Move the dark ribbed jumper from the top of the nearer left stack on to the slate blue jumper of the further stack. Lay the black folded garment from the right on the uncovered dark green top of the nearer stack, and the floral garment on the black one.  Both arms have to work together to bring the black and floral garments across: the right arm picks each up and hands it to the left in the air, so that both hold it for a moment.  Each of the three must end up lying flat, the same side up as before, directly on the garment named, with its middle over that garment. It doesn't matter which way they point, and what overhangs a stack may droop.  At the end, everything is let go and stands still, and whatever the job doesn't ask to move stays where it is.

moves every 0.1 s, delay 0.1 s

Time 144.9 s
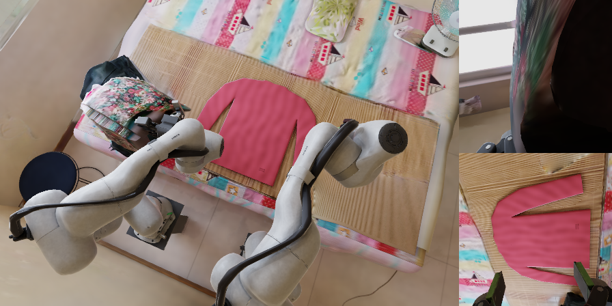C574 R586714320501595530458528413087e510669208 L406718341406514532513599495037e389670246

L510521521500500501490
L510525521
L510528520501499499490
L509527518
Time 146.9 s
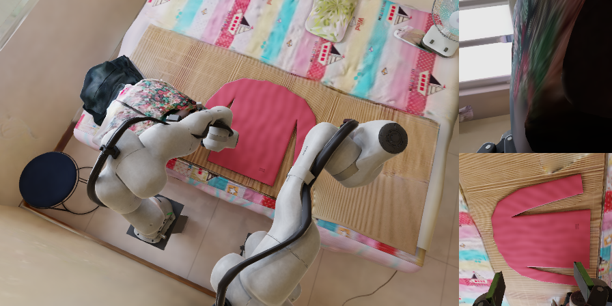C574 R586714320501595530458528413087e510669208 L420768366405506532505600498038e430673292

L500508501500499501490
L500507500
L500511500
L500510500
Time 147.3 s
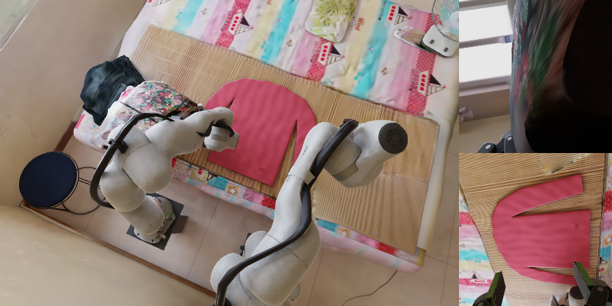C574 R586714320501595530458528413087e510669208 L420773367405505532504600497038e433675295

L500507501
L499507500501500500490
L499508500
L499508500
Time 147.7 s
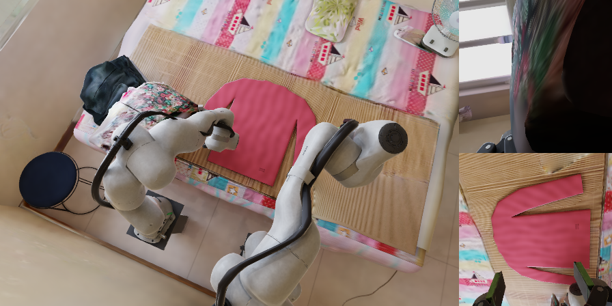C574 R586714320501595530458528413087e510669208 L420775367405504532504600498038e434677297

L499504500
hold
hold
hold
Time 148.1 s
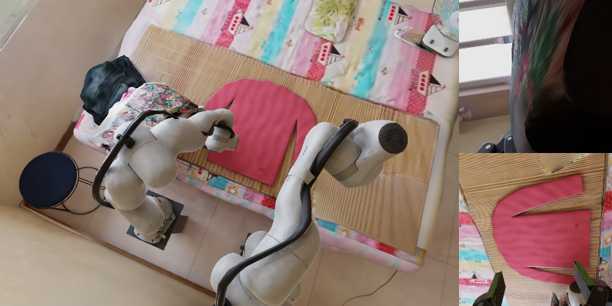C574 R586714320501595530458528413087e510669208 L420777367405504532504600498038e435678298

L498501496
L496501493
L495501490
L494500490
L495500491
